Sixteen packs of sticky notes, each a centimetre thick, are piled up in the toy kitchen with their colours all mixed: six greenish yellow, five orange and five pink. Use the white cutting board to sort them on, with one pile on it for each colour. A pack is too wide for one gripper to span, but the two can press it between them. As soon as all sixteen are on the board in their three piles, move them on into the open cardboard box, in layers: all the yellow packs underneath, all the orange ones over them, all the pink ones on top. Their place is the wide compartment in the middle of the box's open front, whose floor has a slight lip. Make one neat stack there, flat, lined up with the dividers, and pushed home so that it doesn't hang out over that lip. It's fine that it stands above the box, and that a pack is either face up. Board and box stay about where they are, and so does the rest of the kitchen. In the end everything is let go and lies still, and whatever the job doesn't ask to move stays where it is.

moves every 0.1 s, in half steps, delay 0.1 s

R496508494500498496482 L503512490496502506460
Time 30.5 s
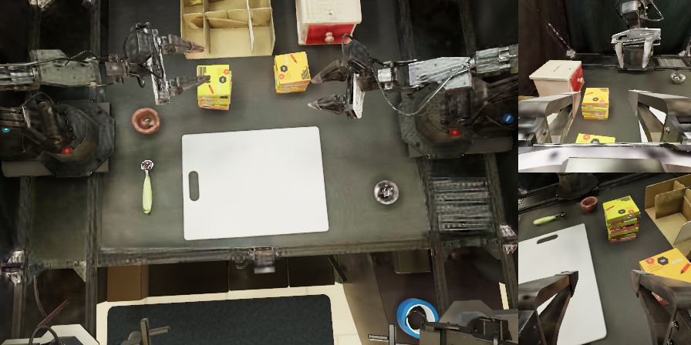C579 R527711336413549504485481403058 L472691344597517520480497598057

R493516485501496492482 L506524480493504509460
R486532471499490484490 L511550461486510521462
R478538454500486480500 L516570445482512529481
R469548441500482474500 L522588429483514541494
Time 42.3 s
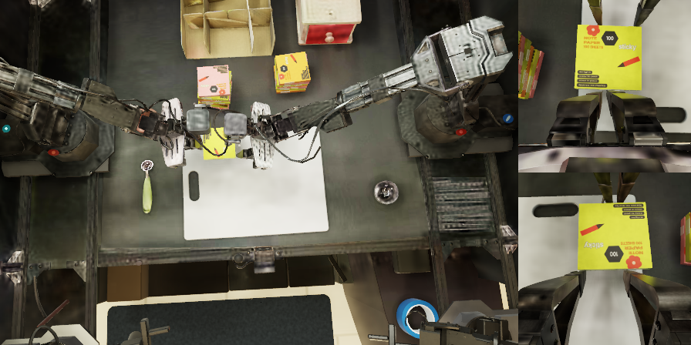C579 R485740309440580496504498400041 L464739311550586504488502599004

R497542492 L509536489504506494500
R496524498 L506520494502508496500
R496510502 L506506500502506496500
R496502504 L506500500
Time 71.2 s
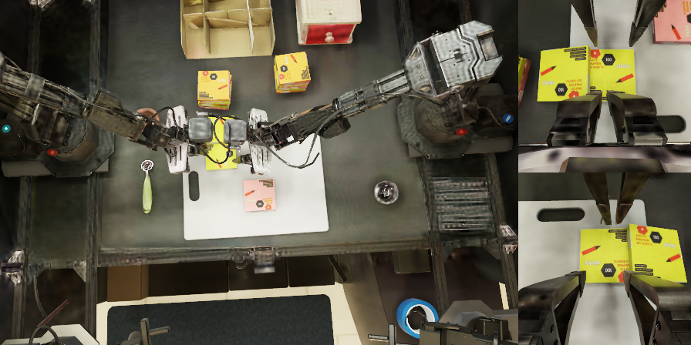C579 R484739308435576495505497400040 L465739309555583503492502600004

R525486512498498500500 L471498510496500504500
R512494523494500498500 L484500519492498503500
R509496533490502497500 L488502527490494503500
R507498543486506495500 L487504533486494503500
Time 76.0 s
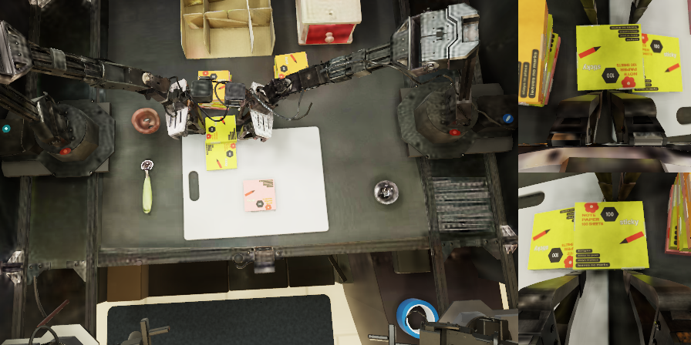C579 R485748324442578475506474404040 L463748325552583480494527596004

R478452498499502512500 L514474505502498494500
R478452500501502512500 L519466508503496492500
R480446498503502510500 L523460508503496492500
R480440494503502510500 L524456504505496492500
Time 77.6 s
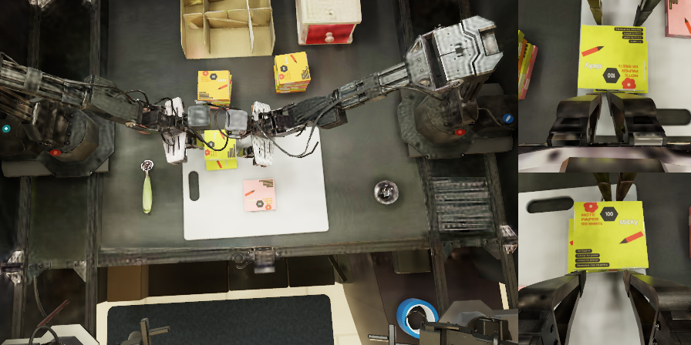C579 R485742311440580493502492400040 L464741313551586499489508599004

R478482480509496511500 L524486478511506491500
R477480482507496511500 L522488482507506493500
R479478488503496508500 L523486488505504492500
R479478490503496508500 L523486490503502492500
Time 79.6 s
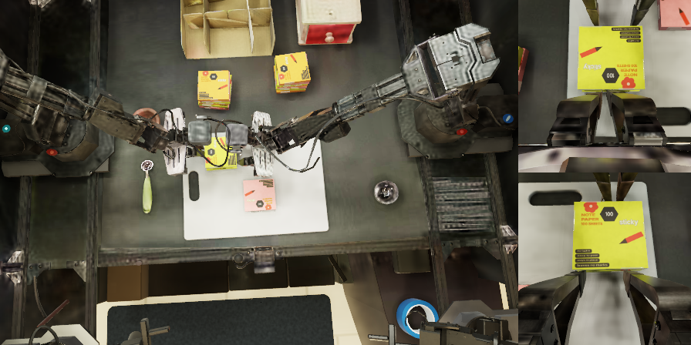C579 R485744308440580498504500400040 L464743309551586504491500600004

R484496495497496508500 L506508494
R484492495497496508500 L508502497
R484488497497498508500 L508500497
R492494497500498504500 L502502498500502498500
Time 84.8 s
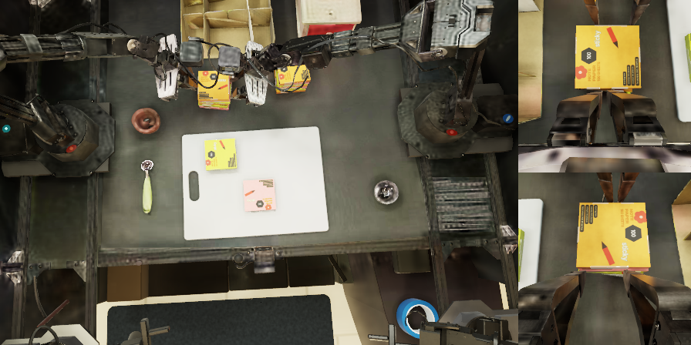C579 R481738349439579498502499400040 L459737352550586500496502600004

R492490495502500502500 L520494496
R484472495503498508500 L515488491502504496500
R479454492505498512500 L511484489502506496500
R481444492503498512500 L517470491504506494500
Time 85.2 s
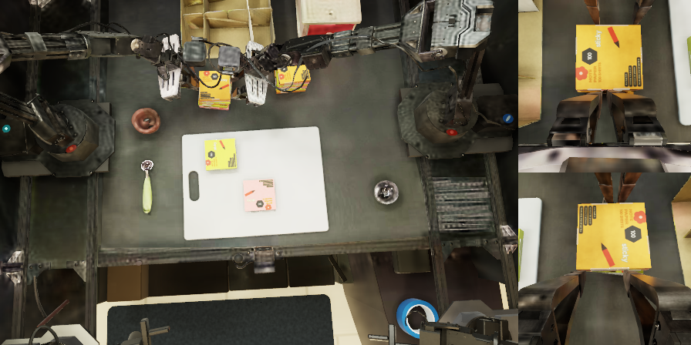C579 R481738349440580498501499400040 L460737352550587500496502600004

R483434493503498512500 L523452494505504492500
R503440482501498508500 L537446485505502490500
R522448472502496504500 L550442476505502490500
R548462452502496502500 L578454454503504488500
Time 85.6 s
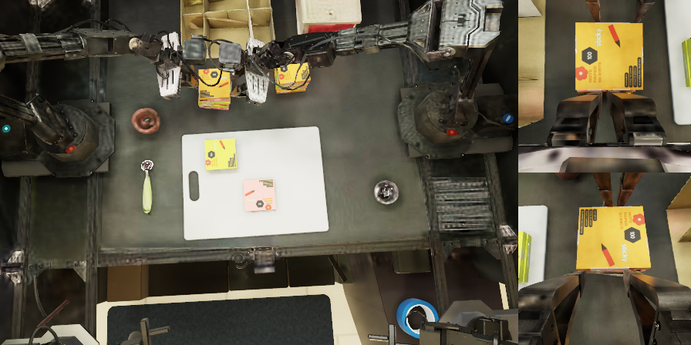C579 R483732348439579498501499400040 L462733351550587501495502600004

R567482437502496500500 L597466436505504486500
R586492423502494498500 L619474421505502484500
R599498416502494496500 L631474414505502482500
R607500414502494496500 L640472409506502480500
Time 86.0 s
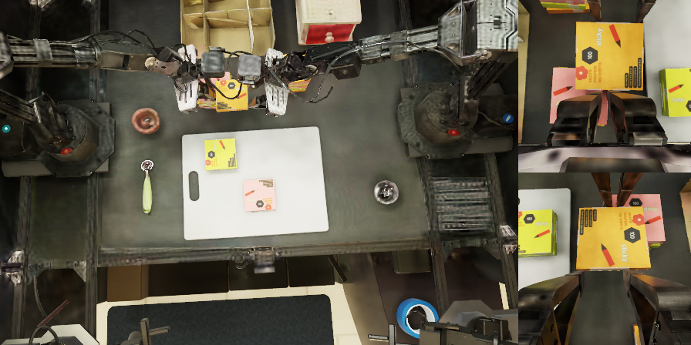C579 R495730339441581498501498400040 L474732341552586501493503600004

R609500412502494496500 L644468409504502478500
R607514418504494496500 L637476413504504478500
R600524424504492496500 L631482418506504478500
R587538437504492496500 L616494431504502480500
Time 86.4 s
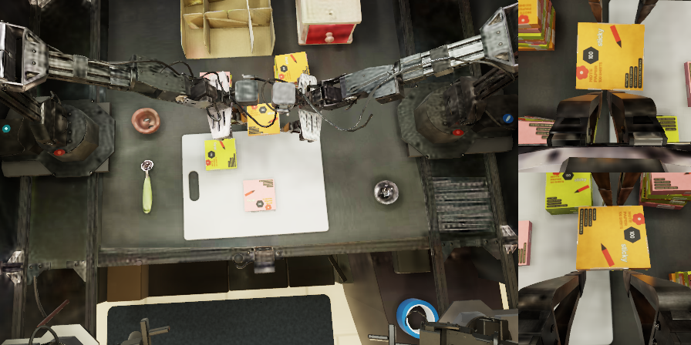C579 R516732322445584497502498400040 L495734324556583503491503600004

R575546444504492496500 L605502440504504480500
R559552461504494496500 L588506455503504482500
R547552470504492496500 L575508464503504482500
R531548482504492496500 L558502475503504484500
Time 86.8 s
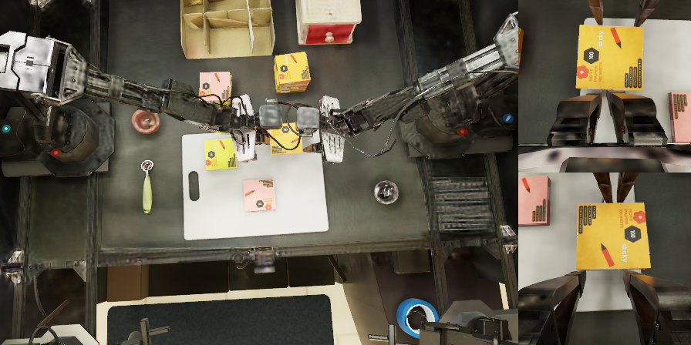C579 R528740313448585497502498400040 L507741315559581504490502599004

R521544490504492498500 L545496484503504486500
R512530495504494498500 L537484491501504486500
R508522499504494498500 L533474493501504486500
R504514500 L529470492501504488500
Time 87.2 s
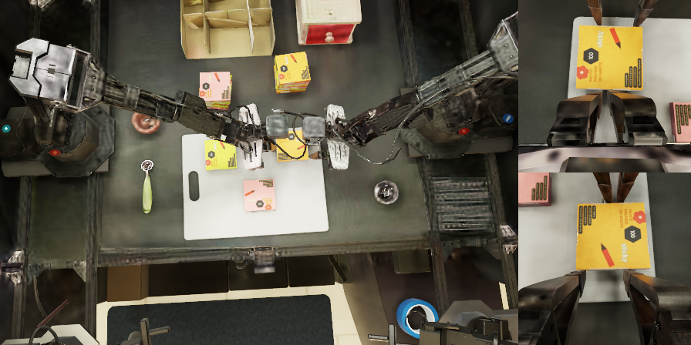C579 R531744312448585498503499400040 L510745314559580505490501599004

R502512502 L528464496501502488500
R502508502 L526462496499502486500
R500508502 L526460496499502486500
R500508502 L526462496499504488500
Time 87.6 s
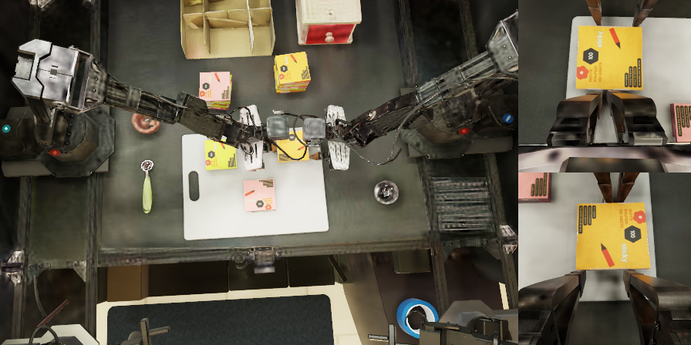C579 R531745312448585498504500400040 L510746313559580505490501599004

R500506502 L524462498499504488500
R500504502 L526462498501502488500
R500506504 L524462500501502488500
R500506504 L524464500501504488500
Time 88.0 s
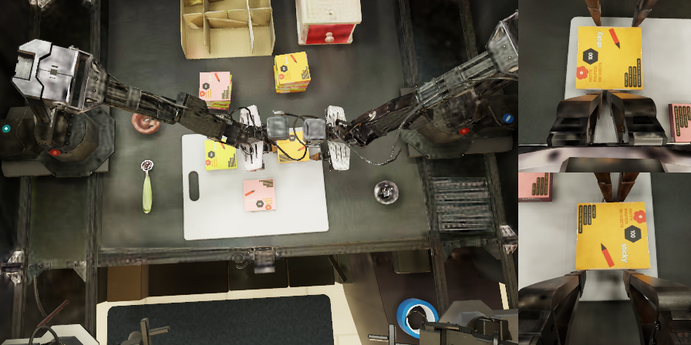C579 R531745311448585498504500400040 L510746313559580505490501599004

R500506506 L526462500499502488500
R500506504 L524462502501502488500
R500506504 L524462500501502488500
R500506504 L526462500501502488500
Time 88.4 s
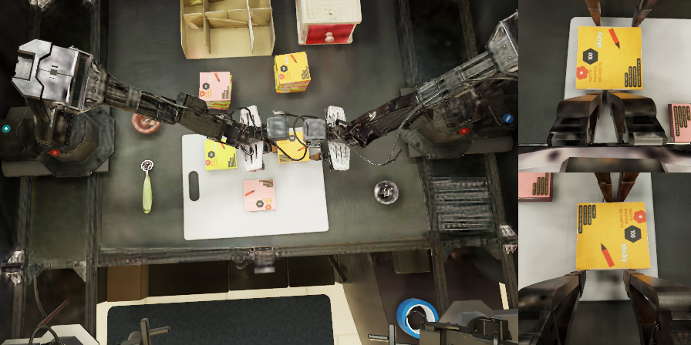C579 R531745311448585497504500400040 L510746313559580505490501600004

R500506504 L524462502501502488500
R500506504 L524462500501502488500
R500514502 L518474499501504490500
R502522500 L510486499499504492500
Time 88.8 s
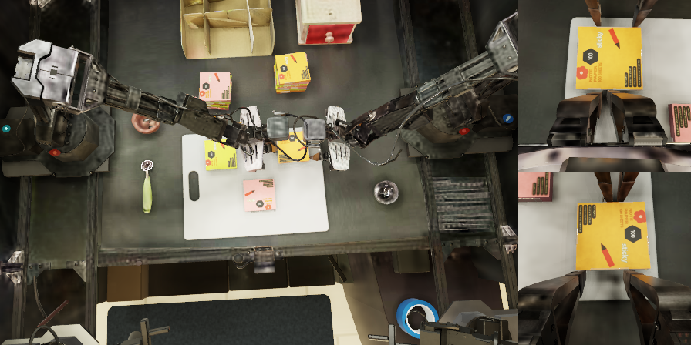C579 R531745311448585498504500400040 L510746313559580505490501600004

R500526500502498498500 L512488495499504490500
R502524502 L512488495501504490500
R502520504 L514484495501504490500
R500514502 L514480495501504492500
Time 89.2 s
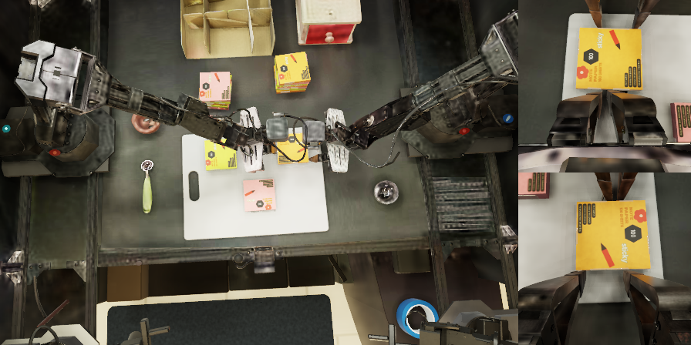C579 R531747311448585498503499400040 L510748313560580505490501600004

R507516507504498496500 L506486494500504494500
R515520507504498494500 L498494494500504498500
R524516506504496494500 L493486491
R532516507504496494500 L485478491500504496500
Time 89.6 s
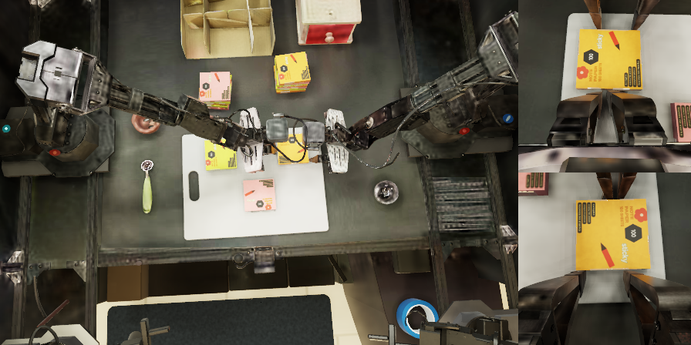C579 R531748311448585498503500400040 L510748312560580505490501600004

R537508509504498494500 L476472494502504494500
R541500509504498494500 L470470494
R523486512502500496500 L474460498
R501474510500502500500 L478454500
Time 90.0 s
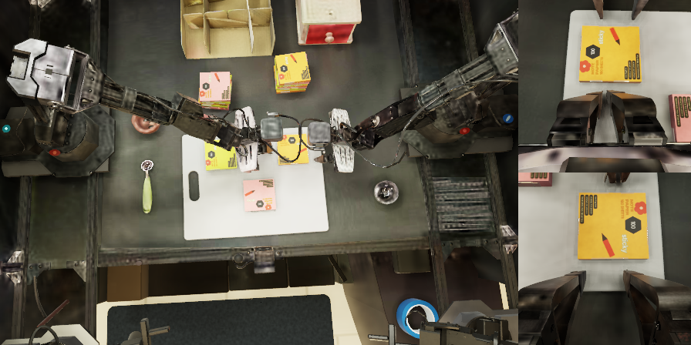C579 R535746311448586498506501400040 L507745312561579505491501600004

R478458526 L460440519500502500500
R457442541500504502500 L439434535500502502500
R435448565498510504500 L411438561498500504500
R422460578496512504500 L393448580498496506500
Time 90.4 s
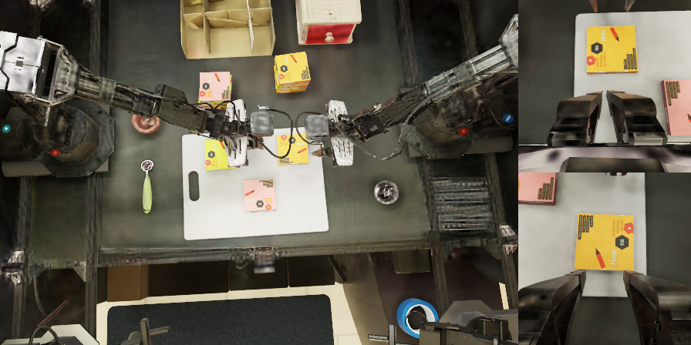C579 R528737315447584497508502400040 L498736316560580503496500600004

R409480589496510504500 L375474588497496508500
R402498597496510504500 L366492590497498510500
R400506596494510504500 L362504589495498510500
R402506595494510506500 L365506588495496510500
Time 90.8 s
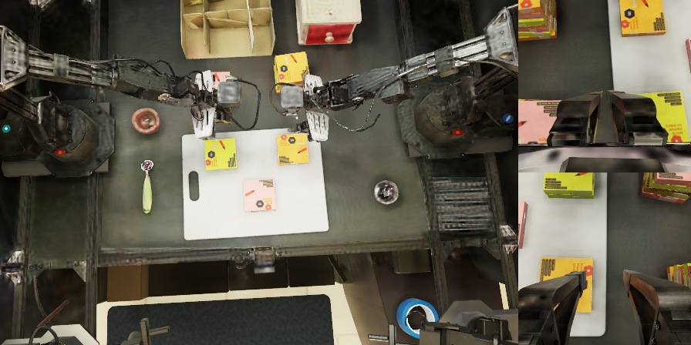C579 R514734328444583497507502400040 L480733330556583502497499600004

R411508587496510504500 L376506576493496507500
R415506580496508504500 L384508567493496507500
R432516567498506502500 L406514553495498508500
R443522562498506504500 L416524543495498508500
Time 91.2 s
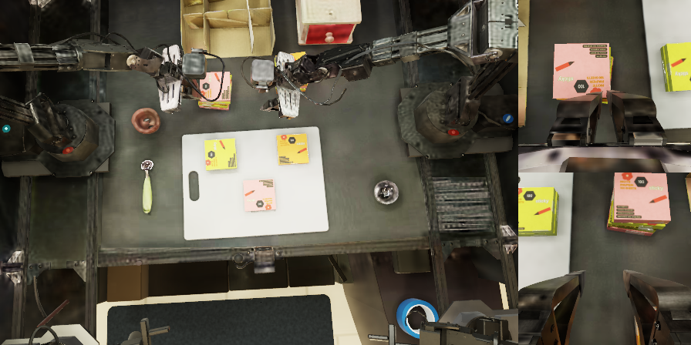C579 R496734343441580497504500400040 L459733346552585501496501600004

R460530547 L438532527498500506500
R471530538 L450536520496500506500
R482524525 L469530506
R487516517 L482524501
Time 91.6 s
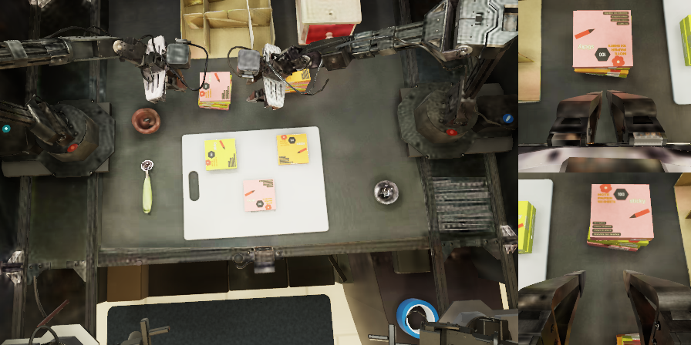C579 R491738348439579497503499400040 L452737350551586500497502600004

R475514512 L514512501500500500500
R461510513 L538504503
R459508509 L544500503
R467508507 L540502499
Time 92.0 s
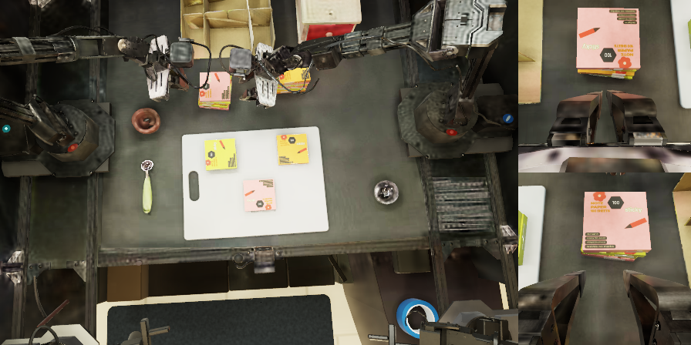C579 R485739349439579498501499400040 L455738352551586500496502600004

R476508502 L524506498
R484508501 L520504498
R490506497 L510504497
R496504500 L506502496
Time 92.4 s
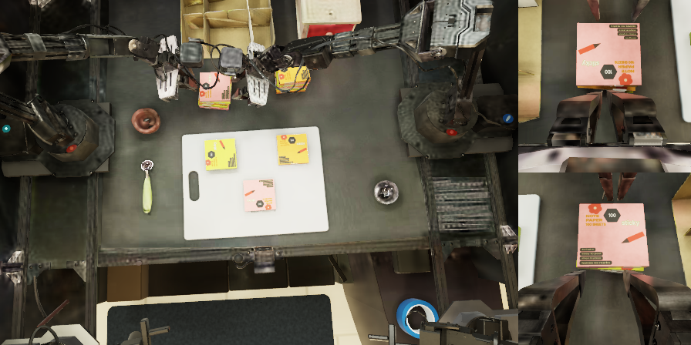C579 R481740350439579498501499400040 L459739352551586500496502600004

R500506500 L504500496
R500506500 L502500496
R500506500
R500506500 L500502496
hold
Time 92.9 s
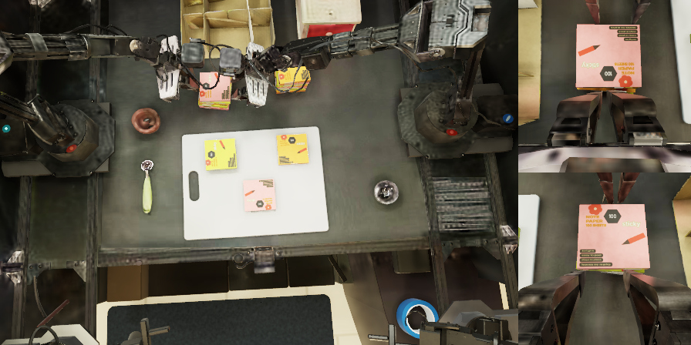C579 R481740350439580498501499400040 L459739352551586500496502600004

hold
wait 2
R498500500 L506502500
R492498499 L512502499
R490496497500500502500 L516498499
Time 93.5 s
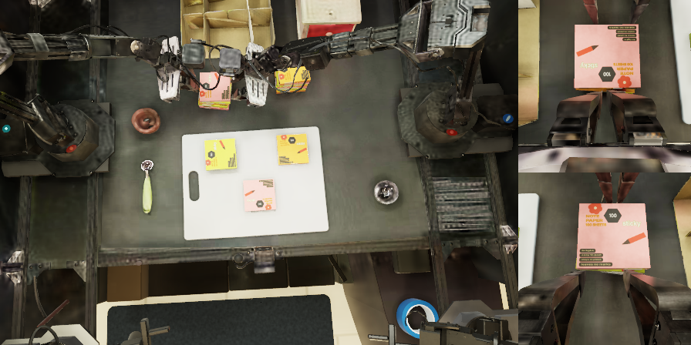C579 R481741350440580498502499400040 L460740351550586500497502600004

R488490495500498504500 L516492499502502496500
R487476493501498508500 L516484497502502494500
R485460493503498510500 L516480495502502494500
R481446492503498512500 L518468497502502494500
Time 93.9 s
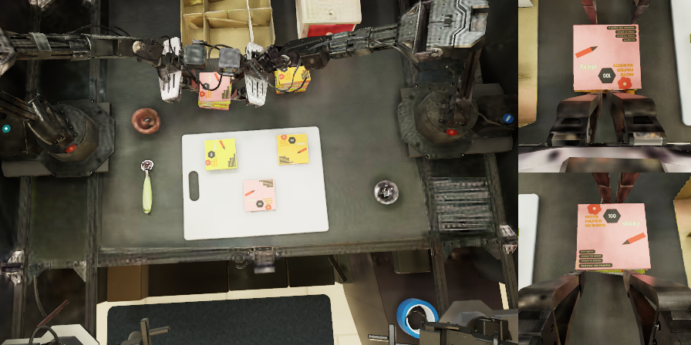C579 R481741350440580498502499400040 L460740351550587499497503600004

R481434492503498512500 L520456496505502492500
R494434473501498508500 L528446482505502492500
R507440458502498506500 L535442469505502490500
R520452429502498506500 L545458435505502490500
